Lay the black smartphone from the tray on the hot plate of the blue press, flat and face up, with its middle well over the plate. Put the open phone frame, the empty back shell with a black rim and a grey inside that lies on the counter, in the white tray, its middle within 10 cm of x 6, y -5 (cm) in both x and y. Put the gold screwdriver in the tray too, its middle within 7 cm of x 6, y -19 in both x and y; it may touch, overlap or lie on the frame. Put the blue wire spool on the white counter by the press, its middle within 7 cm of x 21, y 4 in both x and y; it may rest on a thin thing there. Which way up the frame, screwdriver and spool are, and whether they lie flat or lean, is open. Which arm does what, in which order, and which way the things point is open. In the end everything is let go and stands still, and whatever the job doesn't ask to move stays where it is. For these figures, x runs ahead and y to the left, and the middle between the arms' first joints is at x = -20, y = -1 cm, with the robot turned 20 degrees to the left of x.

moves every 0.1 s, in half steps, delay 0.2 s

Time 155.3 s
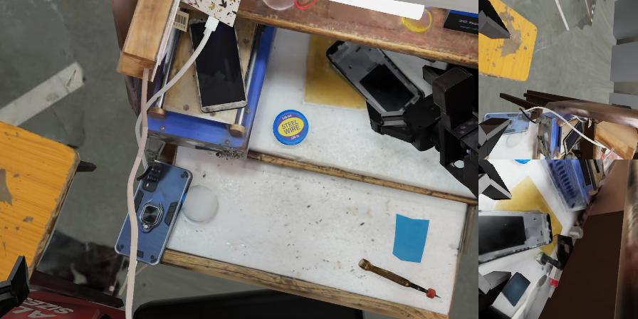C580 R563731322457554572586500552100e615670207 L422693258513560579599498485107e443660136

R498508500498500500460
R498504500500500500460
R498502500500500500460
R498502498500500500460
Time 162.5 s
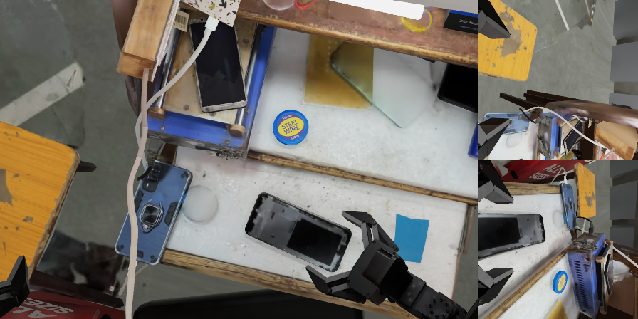C580 R536734260432553550557494582093e626653185 L422693258513560579599498485107e443660136

R546434461500498498511
R538446464498498498506
R520472476
R505494487
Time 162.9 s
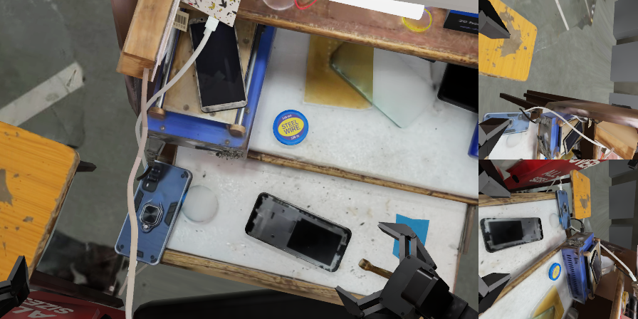C580 R545720254432553551557494582105e635639187 L422693258513560579599498485107e443660136

hold
hold
hold
hold
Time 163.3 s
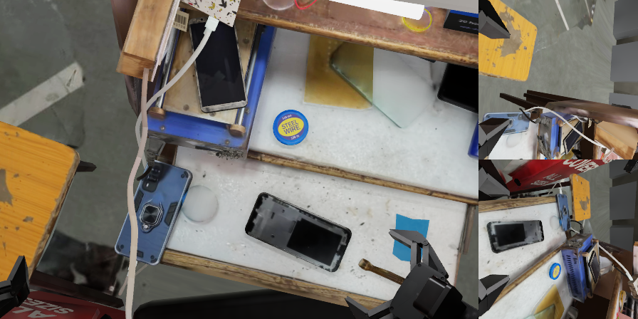C580 R545719252432553550557495582106e637634188 L422693258513560579599498485107e443660136

hold
hold
hold
hold
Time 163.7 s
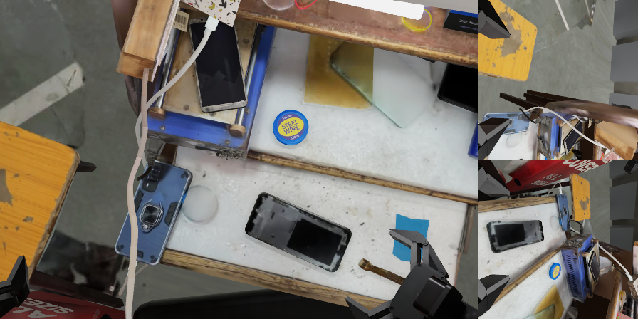C580 R545719252432553550557495582106e637634188 L422693258513560579599498485107e443660136

hold
hold
hold
hold
